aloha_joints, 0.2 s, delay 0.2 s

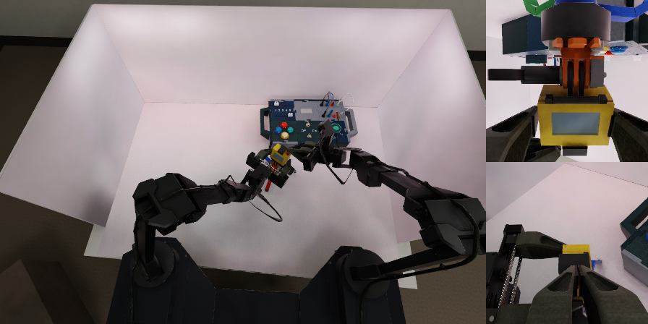R joints 3 6 42 -89 -49 72, 366 -107 205, 37 81 -47, 77 -55 -34, 0. L joints -51 23 35 -23 -41 -167, 363 -71 163, 77 -55 -33, 58 81 0, 60. Camera -13 37 922, 42 2 -91, 4 -100 -1
[-0.885, 0.396, 0.617, -0.406, -0.710, -2.908, 0.88, 0.059, 0.098, 0.727, -1.549, -0.862, 1.249, 0.00]

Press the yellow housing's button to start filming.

[-0.885, 0.396, 0.617, -0.406, -0.710, -2.908, 0.72, 0.068, 0.114, 0.751, -1.519, -0.861, 1.210, 0.00]
